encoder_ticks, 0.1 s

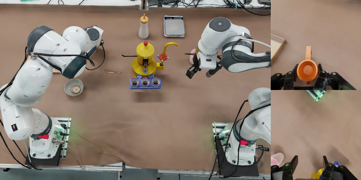R joints -76 52 126 -150 -44 107 -143, 260 -261 254, 1 0 -100, -69 72 -1, 62. L joints -63 41 38 -128 -3 177 -58, 591 334 22, 45 21 -87, 41 -91 -1, 47. Camera -285 17 1158, 44 2 -90, 3 -100 -1
1186,2635,3483,339,1550,3271,419,62,1329,2518,2485,596,2011,4059,1384,47

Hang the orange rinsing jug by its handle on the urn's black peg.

1186,2635,3483,339,1550,3271,419,63,1336,2382,2486,556,2019,3960,1455,7
